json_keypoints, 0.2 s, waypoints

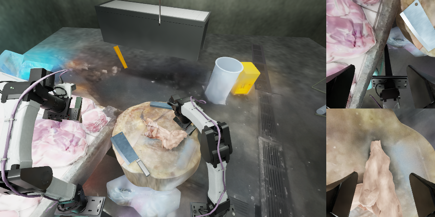R 399 -190 101, 27 -41 -87, -79 -62 4, 87. L 270 356 304, 47 1 -88, 0 -100 -1, 87. Camera -126 -62 825, 69 1 -73, 5 -100 2
{"right": {"points": [366.2, -140.9, 205.4, 441.1, -157.2, 98.8, 357.2, -222.8, 103.1]}, "left": {"points": [212.8, 354.6, 410.1, 269.5, 302.4, 303.7, 269.9, 409.4, 305.2]}}

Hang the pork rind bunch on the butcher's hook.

{"right": {"points": [371.9, -139.0, 205.5, 449.4, -153.4, 100.4, 365.1, -219.3, 101.7]}, "left": {"points": [212.7, 354.6, 410.2, 269.4, 302.4, 303.8, 269.8, 409.4, 305.3]}}
